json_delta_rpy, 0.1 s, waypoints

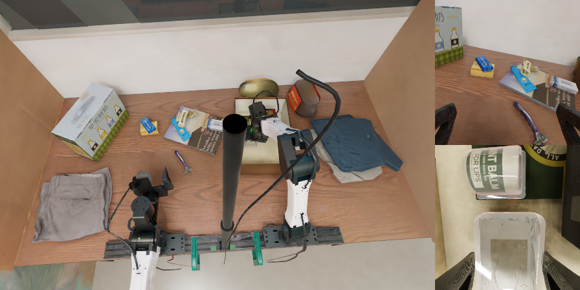R 443 -159 30, 29 10 -95, -8 -99 -13, 58. L 239 250 173, 99 1 -16, 4 -98 19, 94. Camera -104 18 1007, 47 -2 -88, -6 -100 -2

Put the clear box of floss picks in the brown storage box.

{"right": {"position": {"x": 0.3, "y": -0.8, "z": 1.5}, "rotation": {"roll": -0.1, "pitch": -0.2, "yaw": 0.6}, "grip": 0.57}, "left": {"position": {"x": 0.0, "y": 0.0, "z": 0.3}}}
